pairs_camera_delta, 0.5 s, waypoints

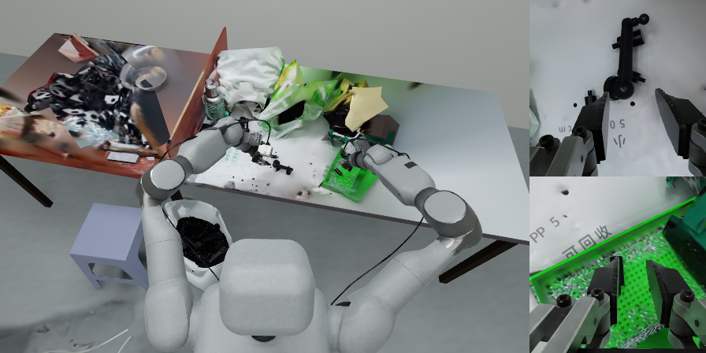R 335 -63 1340, -14 1 99, 84 -54 12, 24. L 23 -70 1346, 49 29 82, -21 95 -21, 35. Camera 1173, 2 -56 -83

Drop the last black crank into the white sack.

R: position x=+0 y=+0 z=+0 grip=+1 | L: position x=+51 y=+24 z=+66 rotation rx=-0.1 ry=+0.3 rz=+0.5 grip=-1
